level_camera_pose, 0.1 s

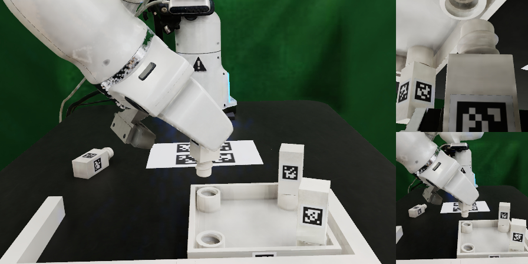R 1 166 499, 58 73 36, -47 -5 88, 30. Camera 283, -1 31 95, 100 3 0
R500542375558573536453495588030

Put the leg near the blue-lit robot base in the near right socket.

R501545374561569539448498586000
